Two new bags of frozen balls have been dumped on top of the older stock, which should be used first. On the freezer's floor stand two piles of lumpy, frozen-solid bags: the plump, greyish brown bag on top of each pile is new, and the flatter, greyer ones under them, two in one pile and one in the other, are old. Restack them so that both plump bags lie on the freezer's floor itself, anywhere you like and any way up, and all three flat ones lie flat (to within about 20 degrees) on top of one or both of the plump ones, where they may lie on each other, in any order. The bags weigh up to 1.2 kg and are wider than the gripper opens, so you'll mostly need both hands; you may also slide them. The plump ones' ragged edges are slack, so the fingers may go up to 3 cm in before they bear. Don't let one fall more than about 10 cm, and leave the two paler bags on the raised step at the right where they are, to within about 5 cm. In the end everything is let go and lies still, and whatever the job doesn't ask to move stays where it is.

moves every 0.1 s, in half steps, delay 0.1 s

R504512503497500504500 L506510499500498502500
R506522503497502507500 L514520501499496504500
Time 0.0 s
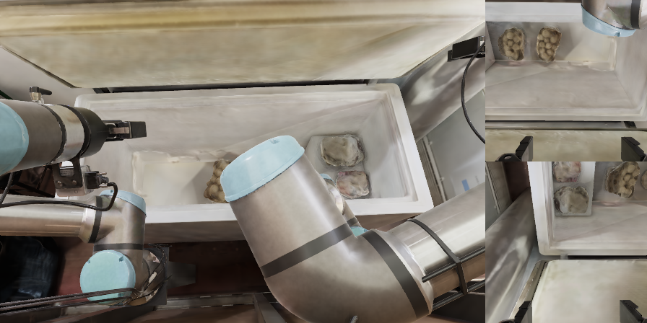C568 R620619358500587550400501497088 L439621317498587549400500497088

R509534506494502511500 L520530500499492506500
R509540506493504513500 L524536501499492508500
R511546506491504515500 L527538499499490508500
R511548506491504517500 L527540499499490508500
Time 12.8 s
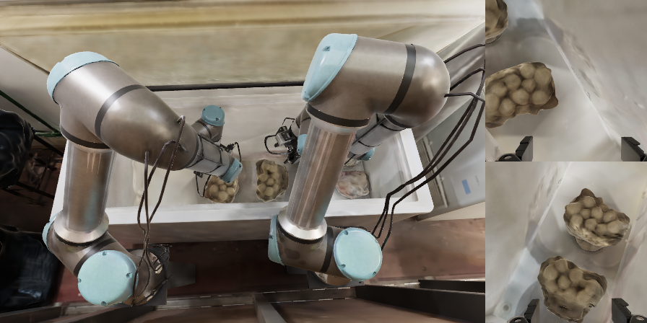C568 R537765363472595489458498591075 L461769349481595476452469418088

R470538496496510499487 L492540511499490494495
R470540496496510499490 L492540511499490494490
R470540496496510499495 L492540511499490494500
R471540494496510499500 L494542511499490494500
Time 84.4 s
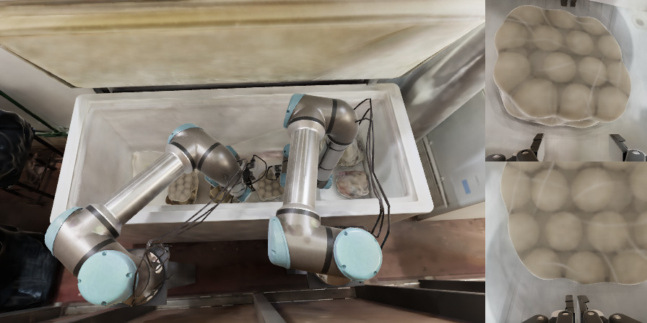C568 R561866363511598483498518598007 L513870361541588475497474403068

R494536501 L508538501
R490526500 L512528500
R486518501 L516518499
R482510501 L520510500
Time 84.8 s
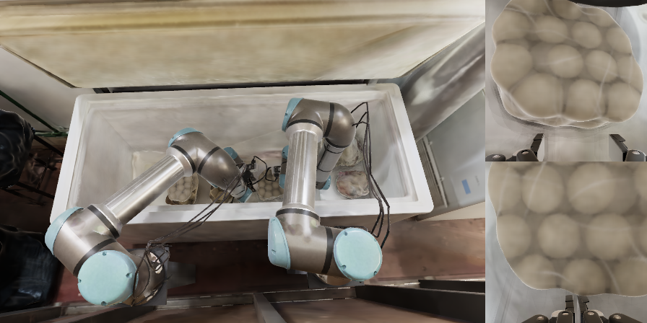C568 R560870363511598483498518598007 L514873361541588475497474403068

R480506500 L522504500
R478504498 L528496503
R476504496 L533488506
R480504496 L527488507
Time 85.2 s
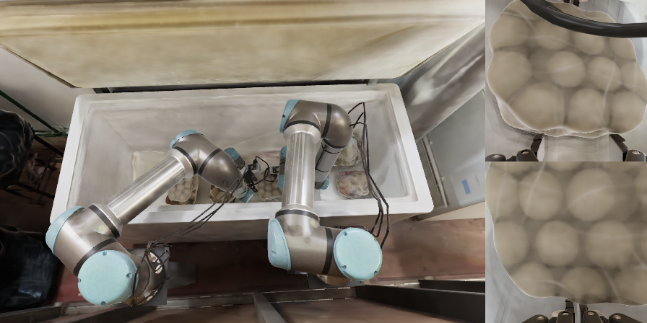C568 R558871363511598483498518598007 L516874361541588475497474403068

R482502497 L525488507
R485502495 L523488506
R486496497 L521480508
R486490497 L523472508
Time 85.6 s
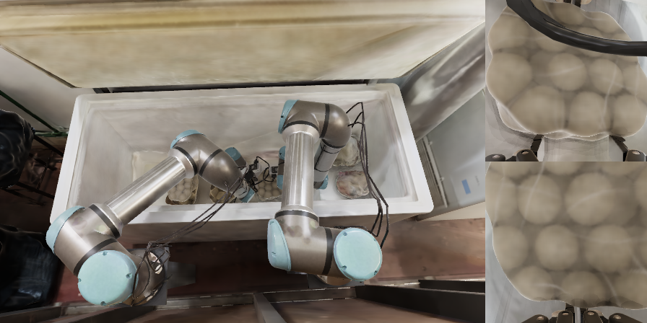C568 R558871364512598483499517598007 L517874361540588475498473404068

R486478497 L523460508
R488466500 L524450513
R487458502 L524442513
R487452502 L524436513503502494500
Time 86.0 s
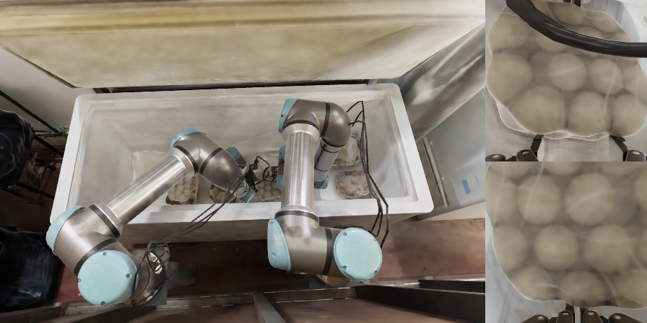C568 R557869363512598483498518598007 L516872361540588474498473404068

R490462500 L524444513503502494500
R490460500 L524444513503502494500
R490460500 L526442513
R490456500 L526440513
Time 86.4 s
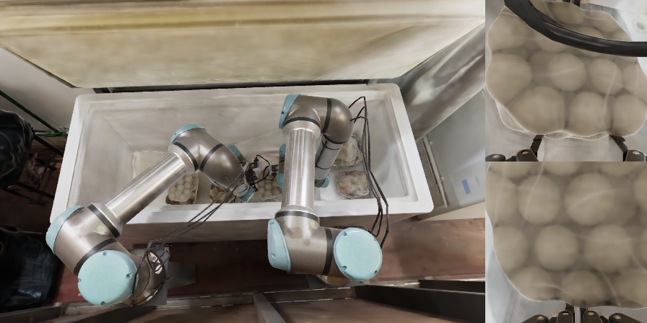C568 R557863363512598483498518598007 L516867361540588474498473404068

R490452500 L524436513
R490452500 L524436513
R490464500 L524446513
R490474500 L524458513
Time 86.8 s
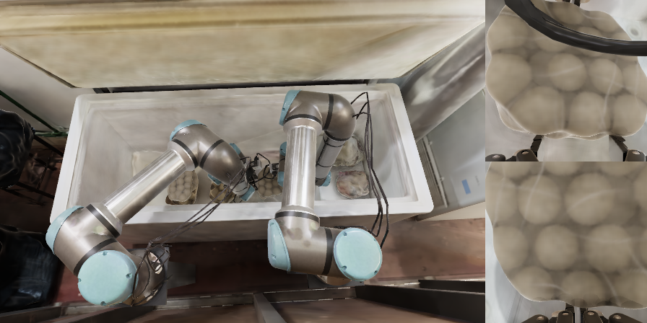C568 R557858363512598483498518598007 L516862361540588474498473404068

R490486500 L524468513
R490492500 L524474513
R490496500 L524478513
R490498500 L524480513
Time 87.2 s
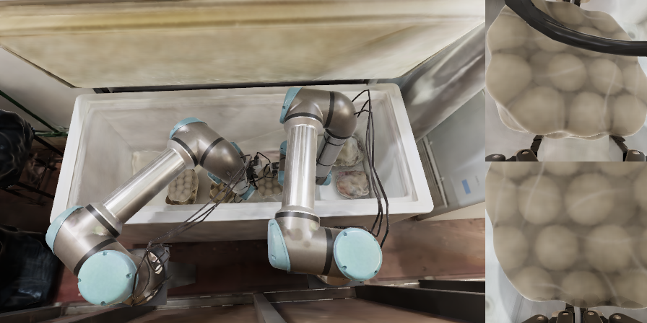C568 R557856363512598483498518598007 L516860361540588474498473404068

R490498500 L524480513
R490498500 L524482513
R490500500 L524482513
R490500500 L524482511
R490500500 L524482511
R490500500 L524482511
R490500500 L524482513
R490500500 L524482513
R480496500 L512478510
R468492498 L502476511
R458488498 L490474508
R450486497 L482472509
R445486498 L476472508
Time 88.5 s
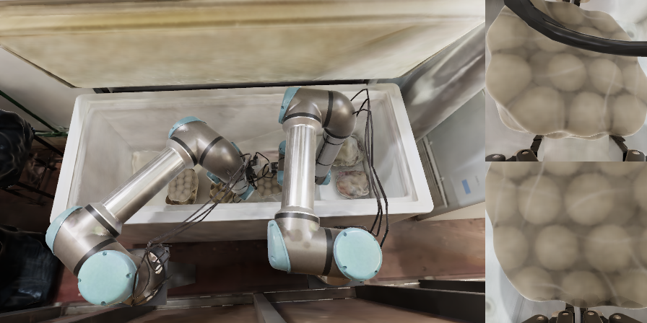C568 R555855363512598483498518598007 L514859361540588474498473404068

R450488497 L482474507
R449488499 L480472508
R447486498 L478472508
R445484500 L476470510
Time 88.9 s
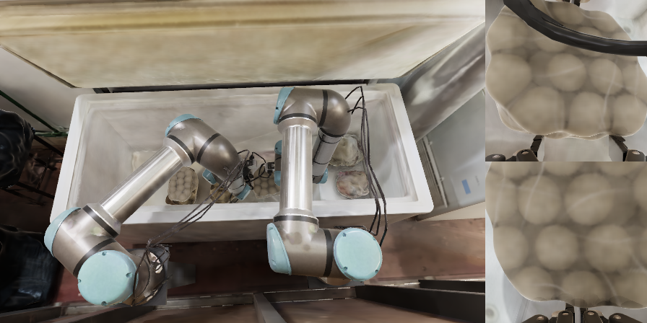C568 R551854363512598483498518598007 L510858360540588474498473404068

R443482499 L474470509
R443482501 L472470509
R453486501 L482472511
R451486501 L482472511
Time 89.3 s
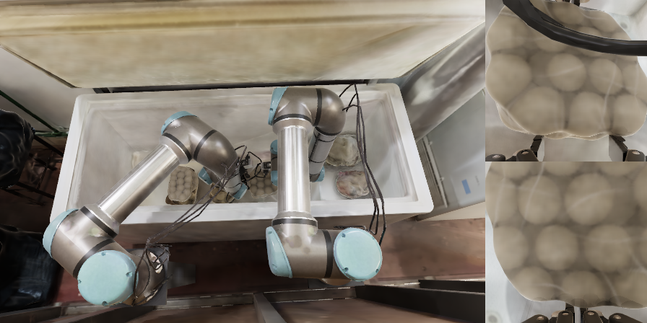C568 R545852363512598482498518598007 L504856360540588474498473404068

R451486501 L480472510
R447484500 L478472510
R445484502 L474470509
R443482501 L472470509
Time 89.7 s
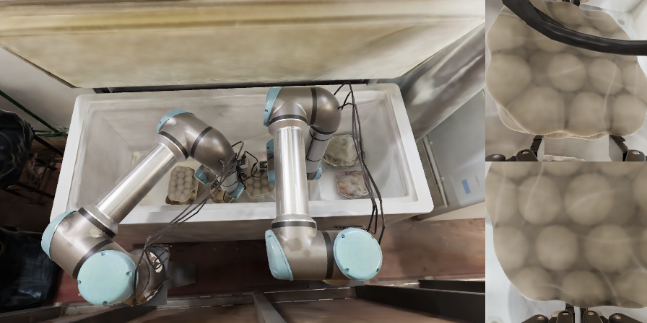C568 R541851362512598482498518598007 L500854360540588474498473404068

R453486501 L482474511
R453486501 L482474511
R451484501 L480474510
R449484502 L476472510
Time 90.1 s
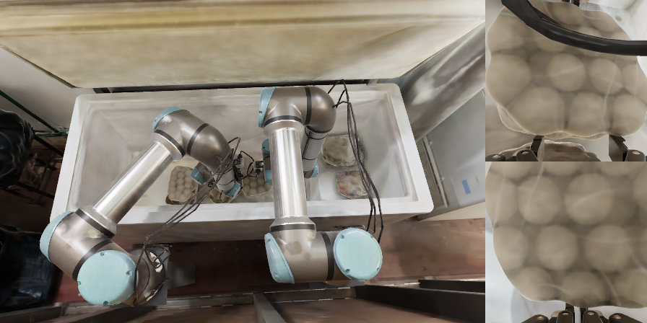C568 R536849362512598482498518598007 L495853360540588474498473404068

R445482502 L472472509
R443482501 L470472511
R453486503 L480474510
R453484503 L480474510
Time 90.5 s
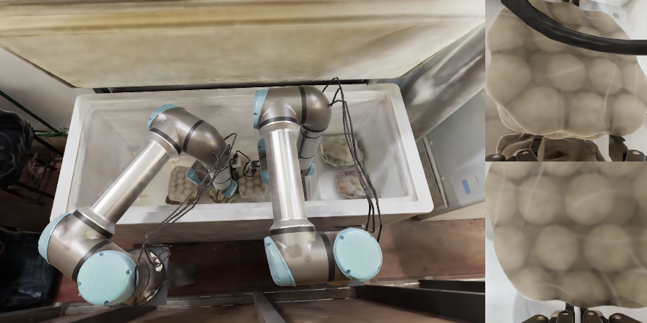C568 R532847362512598482498518598007 L491851360540588474498473404068

R451484503 L478474510
R449482502 L476474510
R445482502 L472472509
R442482503 L470472509
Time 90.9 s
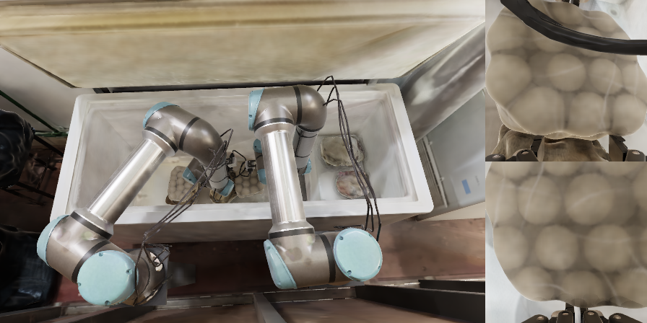C568 R527845362512598482498518598007 L486849360540588474497473404068

R453484503 L480476510
R451484503 L478476510
R451484503 L478476510
R446484504 L474474509
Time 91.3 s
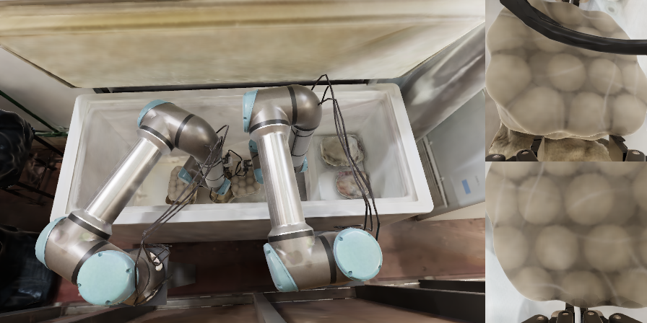C568 R522844362512598482498518598007 L481848360540588474497473404068

R442482503 L470474509
R440482503 L468474510
R450484505 L478476510
R450486505 L476478510
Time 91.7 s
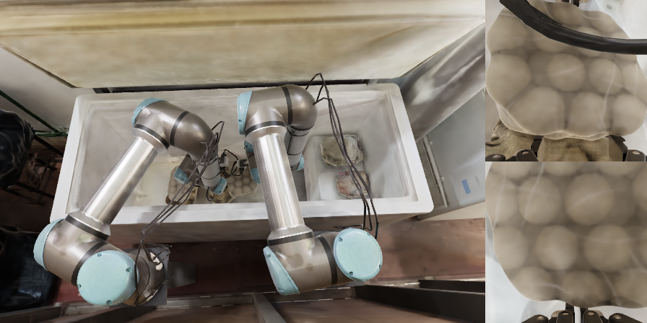C568 R517842362512598482498518598007 L476846359540588474497473404068

R448488504 L476480510
R444490504 L472482509
R440490505 L468484510
R438490505 L464484509
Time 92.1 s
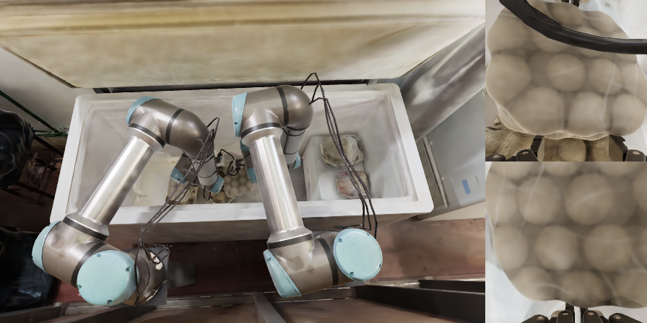C568 R513841362512598482498518598007 L472845359541588474497473404068

R448492504 L474484509
R446492504 L474486509
R446494504 L472488509
R442494505 L470488509
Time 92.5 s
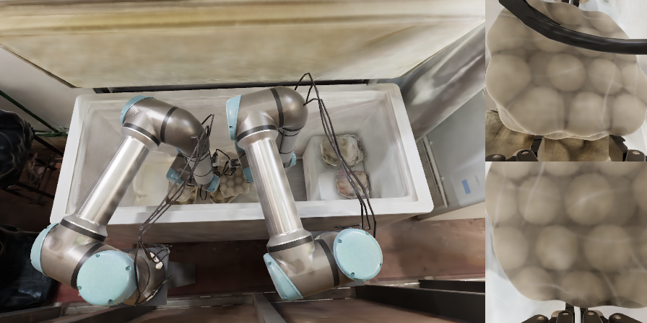C568 R508841362512598482498518598007 L467844359541588474497473404068

R440494505 L466490510
R436494504 L464490509
R446494506 L474490509
R448500504 L474496509
